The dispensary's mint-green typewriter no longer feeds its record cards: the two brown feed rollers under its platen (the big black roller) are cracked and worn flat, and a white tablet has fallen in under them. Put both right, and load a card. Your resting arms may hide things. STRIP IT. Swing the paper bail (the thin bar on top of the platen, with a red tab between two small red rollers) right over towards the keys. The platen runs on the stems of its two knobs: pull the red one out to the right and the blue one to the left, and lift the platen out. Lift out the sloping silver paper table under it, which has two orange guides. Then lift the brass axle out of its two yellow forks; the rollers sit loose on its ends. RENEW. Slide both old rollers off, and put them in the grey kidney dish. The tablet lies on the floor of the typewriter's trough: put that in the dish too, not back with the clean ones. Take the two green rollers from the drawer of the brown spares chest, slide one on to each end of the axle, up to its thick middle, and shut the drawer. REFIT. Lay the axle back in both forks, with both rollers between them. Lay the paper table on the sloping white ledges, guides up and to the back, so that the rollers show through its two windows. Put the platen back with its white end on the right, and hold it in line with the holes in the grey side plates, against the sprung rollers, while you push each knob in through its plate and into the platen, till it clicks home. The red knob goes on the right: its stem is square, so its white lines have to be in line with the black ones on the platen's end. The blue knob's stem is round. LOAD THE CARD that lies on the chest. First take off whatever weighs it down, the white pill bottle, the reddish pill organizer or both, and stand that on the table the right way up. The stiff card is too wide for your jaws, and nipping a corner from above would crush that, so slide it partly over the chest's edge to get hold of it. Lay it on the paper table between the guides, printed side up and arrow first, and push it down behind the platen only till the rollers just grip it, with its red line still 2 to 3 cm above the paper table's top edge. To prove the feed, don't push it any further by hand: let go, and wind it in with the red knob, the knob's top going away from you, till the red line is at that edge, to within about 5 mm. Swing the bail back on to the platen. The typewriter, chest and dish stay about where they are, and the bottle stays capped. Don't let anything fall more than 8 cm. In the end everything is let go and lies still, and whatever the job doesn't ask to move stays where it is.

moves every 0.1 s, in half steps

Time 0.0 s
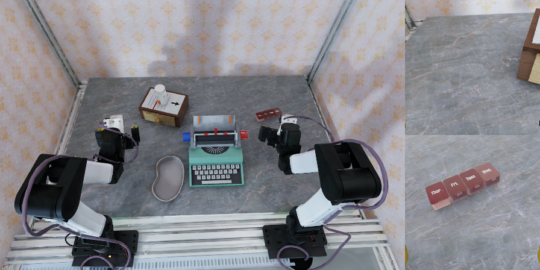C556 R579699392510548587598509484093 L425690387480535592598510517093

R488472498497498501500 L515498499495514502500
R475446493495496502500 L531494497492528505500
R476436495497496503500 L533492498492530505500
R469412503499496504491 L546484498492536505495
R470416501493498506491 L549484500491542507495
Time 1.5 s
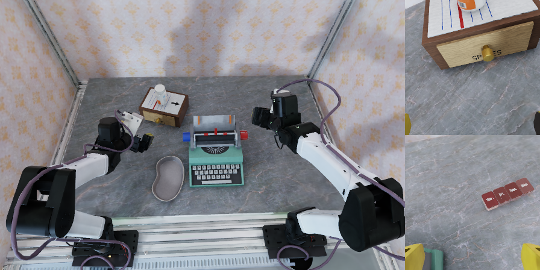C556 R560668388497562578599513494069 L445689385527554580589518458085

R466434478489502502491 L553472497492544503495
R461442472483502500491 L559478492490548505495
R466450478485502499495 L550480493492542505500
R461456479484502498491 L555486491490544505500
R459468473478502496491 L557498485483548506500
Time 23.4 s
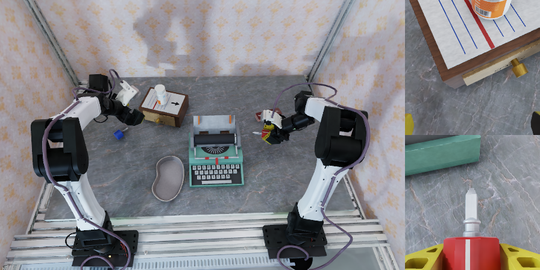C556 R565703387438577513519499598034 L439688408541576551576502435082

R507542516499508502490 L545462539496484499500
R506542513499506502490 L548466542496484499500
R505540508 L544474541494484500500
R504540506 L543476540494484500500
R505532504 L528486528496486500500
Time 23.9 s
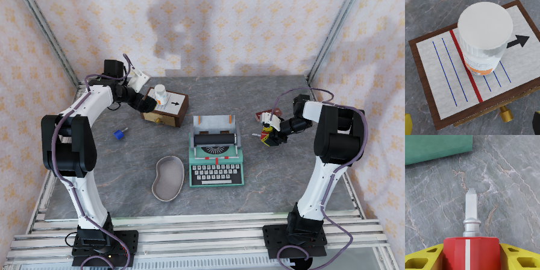C556 R566708388438577514521499598034 L450680415540575553579502439083

R505530504 L521490523496488500500
R505528504 L516492521496488500500
R504528501 L518488526496490500500
R504528501 L519488522497490501500
R504526500 L516492519497492501500
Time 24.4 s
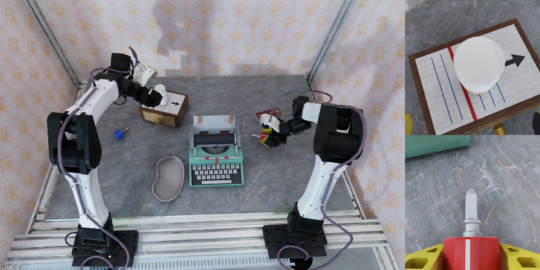C556 R566711389438577515522498598035 L454677419538576553581501441083

R504524501 L513496516497492501500
R504522500 L511496517497492501500
R504522500 L511496517500492500500
R503524499 L513494518500492500500
R503524499 L509496516500494500500
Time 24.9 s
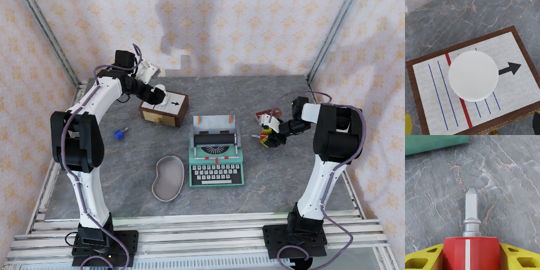C556 R566712389438577515522498598035 L457675420537576553582500442083

R503522499 L505496515500494500500
R503518499 L502500511
R503518499 L500502511
R503518499 L500502511
R503518499 L500500511
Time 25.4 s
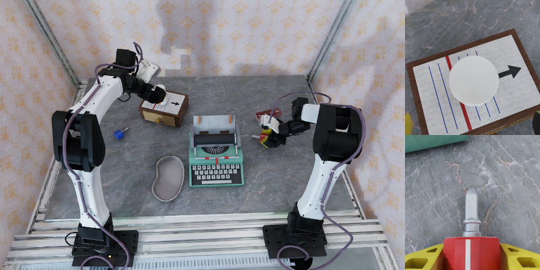C556 R566713389438577515522499598035 L457675421537576553582500443083

R503514497 L501500509
R503508499 L502498507
L500498504
L500498504
hold
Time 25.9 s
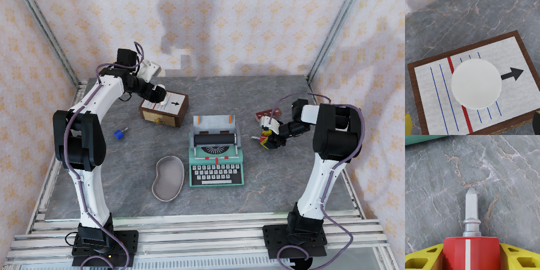C556 R566714389438577515523500597035 L457675422536577554583500445083

hold
hold
hold
R498500499499500502528
R498500499499500502528
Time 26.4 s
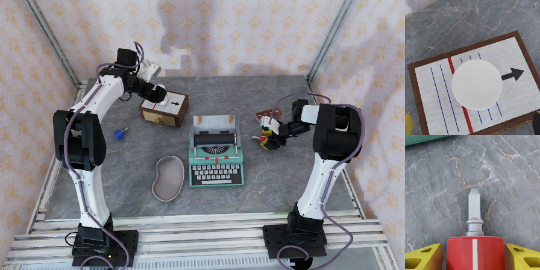C556 R566714389438577515523500597051 L457675422536577554583500445083

R500498500500500500520
hold
hold
hold
R507476498
R516456498
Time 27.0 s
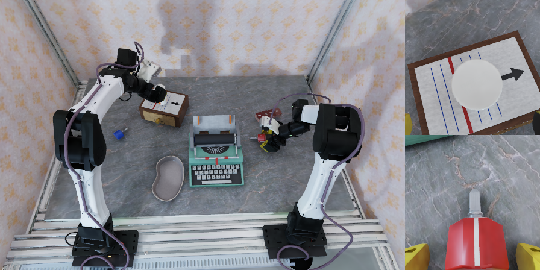C556 R567714389438577514523501597061 L457675422536577554583500445083

R513426494501498498500
R507398494504496495500
R498402499508494495500
R482396495510492491500
R469400490508490486500
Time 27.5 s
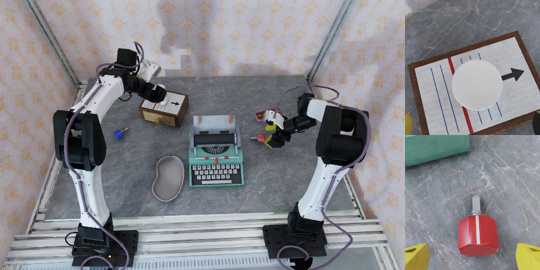C556 R567704388438577514524501597061 L457675422536576554583500445083

R460398487505490481500
R450394485507490477495
R450396485506492474495
R453402482504494472500
R450410481505496470500
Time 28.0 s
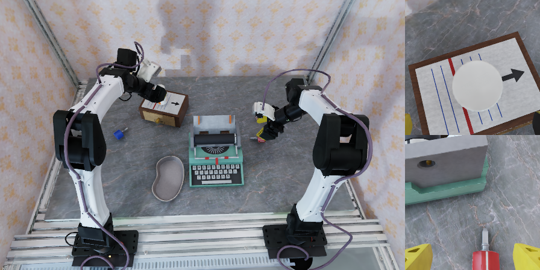C556 R556689386445583511516497599057 L457675422536576554583500445083

R445416477506496468500
R444418474507496466500
R442424478509496465492
R442428478510496463492
R444434478510498463500
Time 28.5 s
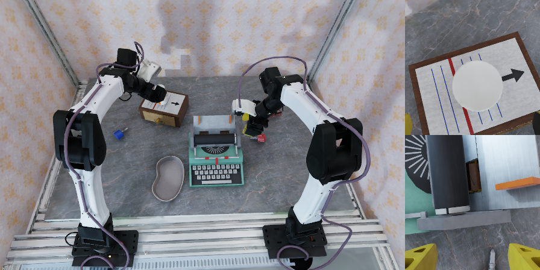C556 R540680382458590508507494600050 L457675422536576554583500445083

R440446477512498462500
R440460479513498460500
R441474480511498459500
R446498486511500461500
R450524491510500463500
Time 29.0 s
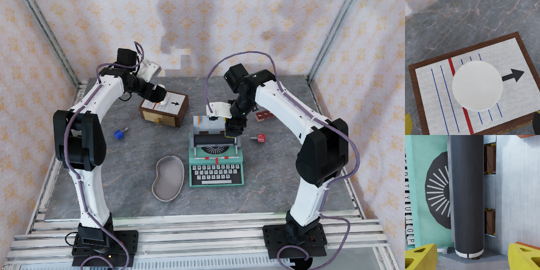C556 R524676376474596510498490599050 L457675422536576554583500445083

R460536493509502465500
R473538504511502472500
R481534516514504480500
R491526524516504487500 L506514502
R495528524514504491500 L510528506
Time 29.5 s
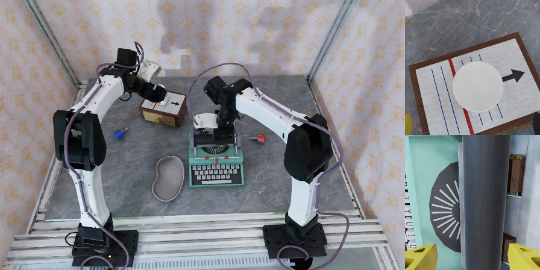C556 R518685374486599508497491600050 L457675422536576555583501445083

R497532520512502492500 L515538512
R497532518512500492500 L517548513
R495522518511500494500 L510542506
R495520518511498494500 L508536507
R495520518511498494500 L506528507
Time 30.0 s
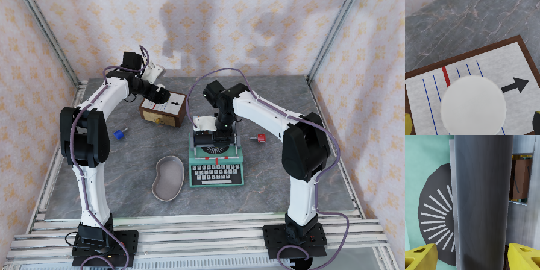C556 R518690375487599509497491600050 L460681425537576554582501443083

R496524516511498494500 L505528508
R497520514511498494500 L504524506
R497516514511498494500 L502520505
R498516512509498493500 L503516508
R498520512509498493500 L505516510
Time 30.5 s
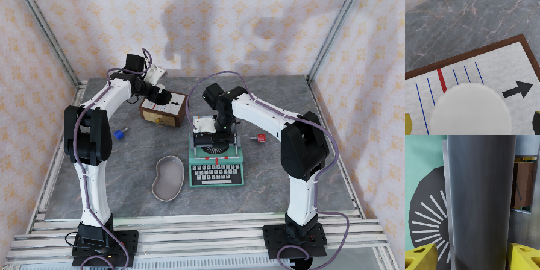C556 R517693376487599510497490599050 L461684426537576554582500443083

R498522512509498493500 L505518510
R498518510509498493500 L503514510
R499512508507498492500 L500506506
R499506508507498492500 L498500506
R499504508509498493500 L499498504
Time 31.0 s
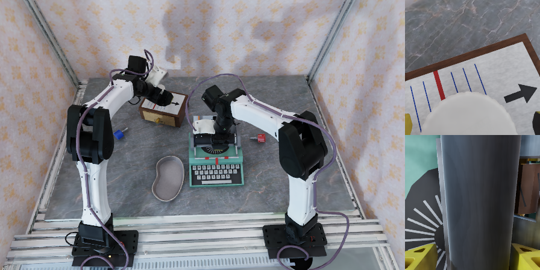C556 R517695376487599510498490599050 L462686427537576553582500443083

R499502508509498493500
R499502508509498493500
R500502506507498494500
R502502505506500496500
R502502505
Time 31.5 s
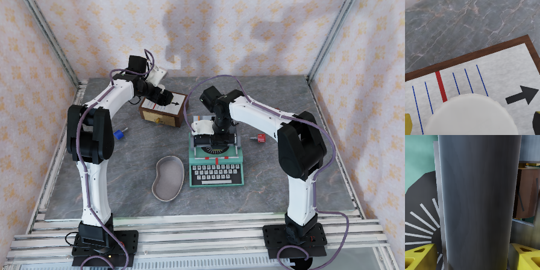C556 R517695377489599512496487599050 L462686428536576554583500444083

hold
hold
hold
hold
R501500503500500500476 L500500500500500500460
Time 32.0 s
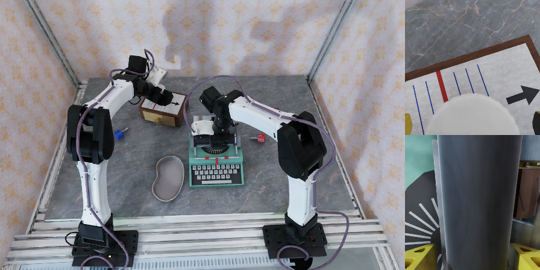C556 R517696377490599513496486599047 L462686428536576554583500445074

R501500503500500500476 L500500500500500500460
R502498501500500500482 L500500500500500500465
R502498501500500500482 L500500500500500500486
R502498501500500500482 L500500500500500500488
L500500500500500500488
L500500500500500500488
R501476496 L500484500
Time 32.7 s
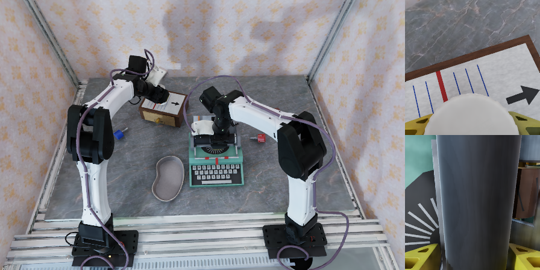C556 R517696377490599513496486599045 L462686428536576554583500445043

R501452492 L500468500
R501426487 L489454500
R499400485 L480450497496498500490
R514374492501506503490 L471460491493496502490
R528350500502510505490 L470468489490496503490
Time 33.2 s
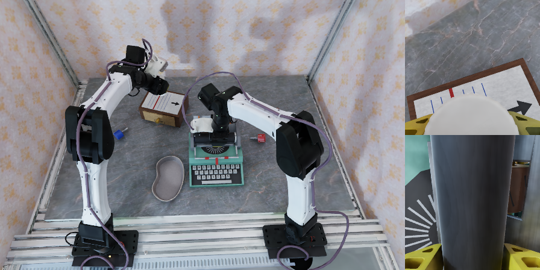C556 R516690378492599513497486599039 L462675431536573558583503445043

R540346501502514505487 L463478486489496502490
R558372501500518504487 L450490491489494502490
R567386504497522503487 L439502496489492502490
R572390508499524504490 L432512498489492502490
R551410502500516504490 L449518493489496502490
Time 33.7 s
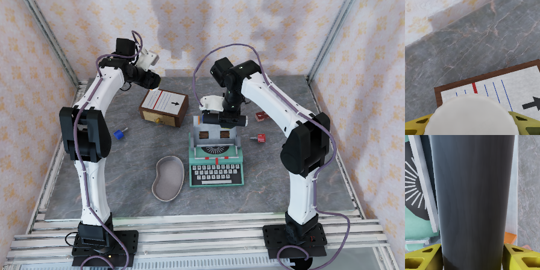C556 R525671384492598517509484598040 L454671433532574559587502450043

R553430501499518502490 L453516495489498502490
R561442502497520501490 L454514497491498501490
R572434513501526503490 L445512503494498500490
R558446511500520504490 L455514495492498499490
R562462511499522504490 L454516497492498499490
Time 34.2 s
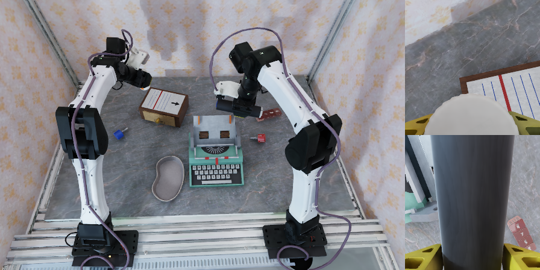C556 R537663389493598519523483596040 L445672435528575560589503455043

R565474508499524504490 L456518498492500499490
R578476515499528502490 L452520501494500498490
R560474512501522503490 L461518496494500498490
R561480508499522502490 L458522497494500498490
R564486507499524504490 L461524500494500498490
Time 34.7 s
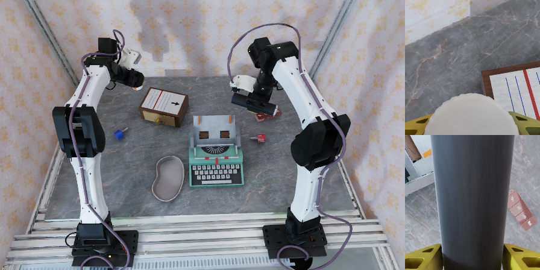C556 R550662393497598519537483591040 L436674437525575560591503458043

R576492508497528503490 L455530504
R561494504497522503490 L463524503
R560502500497522503490 L461522502497500497490
R562512496497524503490 L463520503
R572522496495526502490 L459524508500500496490
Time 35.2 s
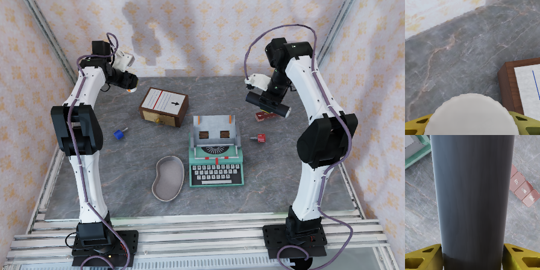C556 R564666394500599515551487585040 L429679439523577560592502462043

R558506499501522503490 L467520507
R556502504507522503490 L464522510501500496490
R555510502509522504490 L464520510
R565516499509524504490 L460522515503500497490
R551494500514520503490 L466518511
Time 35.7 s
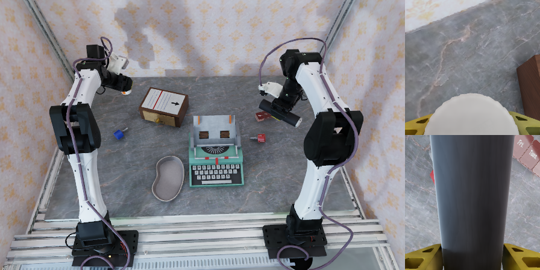C556 R578677393503600508564492577040 L421685441521577560594501465043

R550488504518520503490 L468522511
R547492501521518502490 L468526511503502497490
R553506495518520503490 L465530514503502497490
R543496499516516502490 L471524508
R541500505519516501490 L474524507503502497490
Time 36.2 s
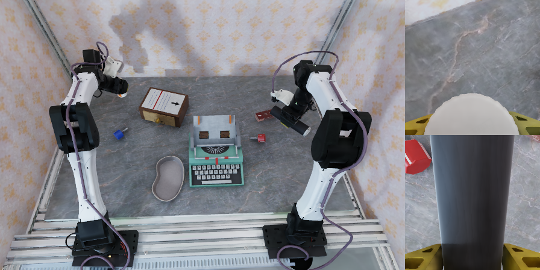C556 R588685391504600508573491568040 L415691443519578560595501468043

R538506506519516501490 L476522508
R546524498517518500490 L476528508505502498490
R537504504517516500490 L480532503
R538504508519516501490 L483538500
R536510512520514499490 L486546497
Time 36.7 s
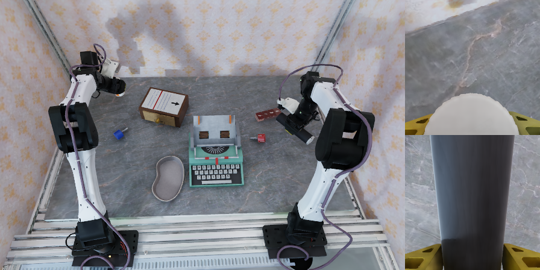C556 R595696389505599509579491561040 L412693446518575563595503469043

R539528504517516500490 L485554494495504496490
R533512504515512499490 L489550489495504496490
R527510513517510500490 L491548486495504496490
R519512518517508500490 L494542487495504496490
R518522513513508499490 L496538488497504497490
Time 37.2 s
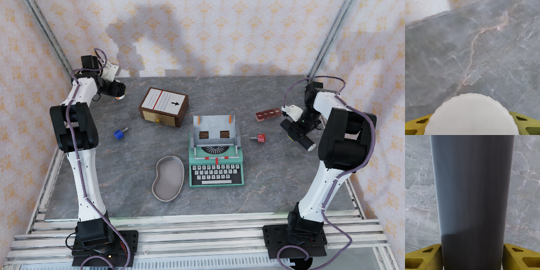C556 R601705388506599511582489555040 L411698446518576563595503470043

R515512510511506500490 L495532490497504497490
R510510512511504500490 L497538486495504496490
R506514513508504501490 L497540486495504496490
R505518508506504502490 L497544486495504496490
R503514508 L498544484493504495490
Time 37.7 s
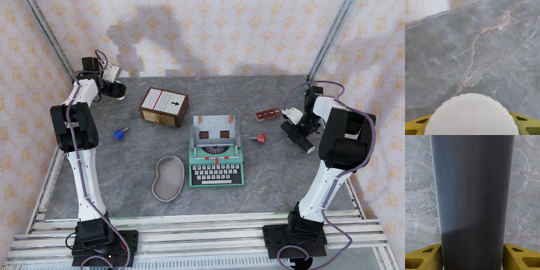C556 R602709388507599514583487554040 L410699446517575564595503470043

R504512506 L497542486493504495490
R504510506 L498540484495504496490
R502512505 L498538484495504496490
R502514505 L498538484495504496490
R502512505 L497534486495504496490
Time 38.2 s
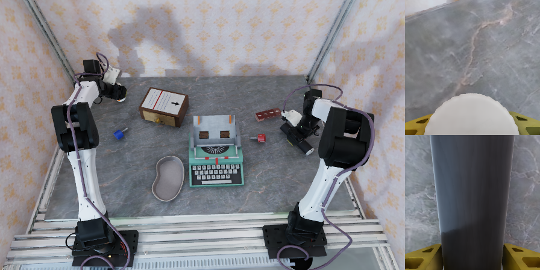C556 R602712388507599514584487553040 L410702446518575563595503470043

R502506505 L497532486495504496490
R502504505 L498534484493504495490
R502504505 L498532482493504495490
R502504505 L498530482493504495490
R502504505 L498528482493504495490
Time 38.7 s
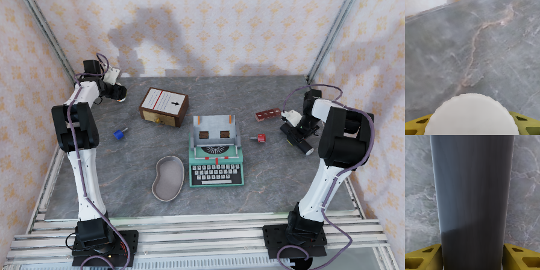C556 R603712388507599514584487553040 L410703447518575563595503470043

R502504505 L498528482493504495490
R502504505 L498524484495504496490
R502504505 L497518490
R500502504 L500508496
R500502504 L501506496
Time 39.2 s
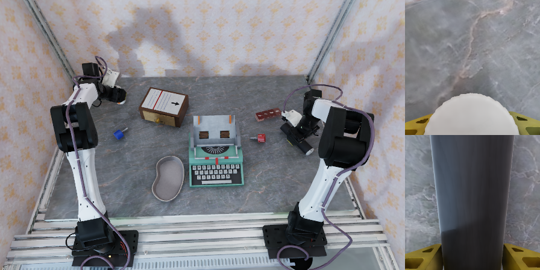C556 R603712389507599514584486552040 L410705445520576562595501469043

R501504503 L503506497
R501504503 L501506496
R501502503 L501506496
R501502503 L501506496
R501502503 L501506496
R501502503 L501506496
R501502503 L501506496
R500502504 L501506496
R501502503 L501506496
R501502503502498501527 L501506496497500501534
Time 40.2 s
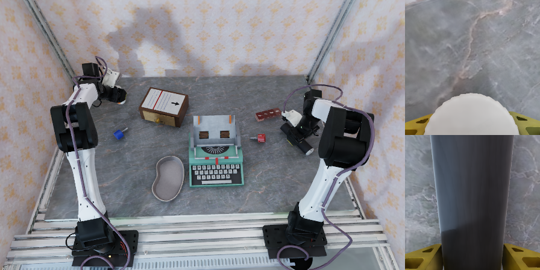C556 R603712389507599515584486552043 L410705445520576562595501468048

R501502503502498501527 L501506496497500501534
R499500502502498501519 L501502498498500499523
R493496497 L499492502
R491496495 L499486504
R490496494 L500486504
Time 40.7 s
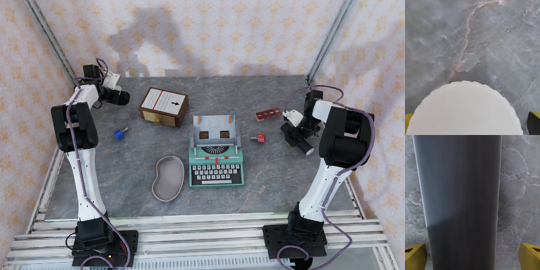C556 R604713390508598517585485551065 L410708444521577560595500468075

R490474492 L497468497
R491452490 L492452486
R482424491501500503500 L490436477
R471396497506500502500 L487416472
R448384506518506505493 L488396470508500501500
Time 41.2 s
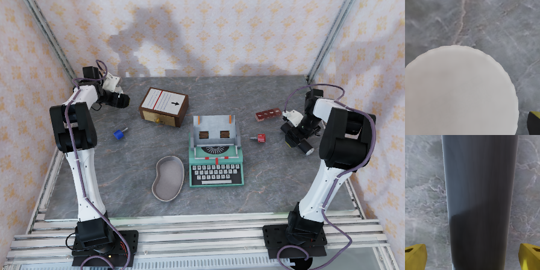C556 R602709387506599514584488552064 L410708440521580557595498468075

R429386507523510507493 L492380476512500502500
R422404502524516509500 L499386476512500502500
R419424494521520512493 L513398471510500502495
R418438486520522514493 L527410463508500501495
R420444486520522514500 L534416462506500500500
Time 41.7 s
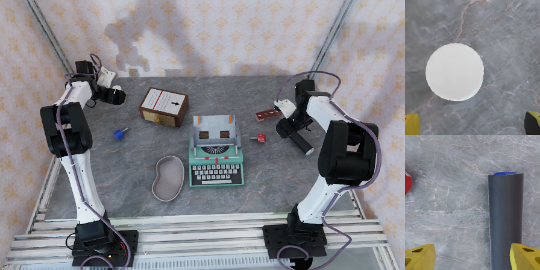C556 R587695388502597526588485546052 L410697434520579558595499468071

R418442490524524516493 L545416461508500501492
R417438498528526515493 L557416462510498502492
R419438505530526516500 L561422459510496502495
R419438510533526515492 L559428463512492502491
R422438513534528513492 L556434466516490502491
